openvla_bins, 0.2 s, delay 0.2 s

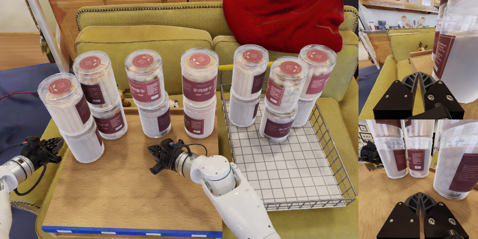R -98 107 1003, -72 -20 67, 63 -61 49, 0. L -424 75 1044, 40 -44 81, 91 28 -30, 0. Camera 966, -4 -65 -76

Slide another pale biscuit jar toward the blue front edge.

127 128 128 128 128 128 0 128 128 128 128 128 128 1
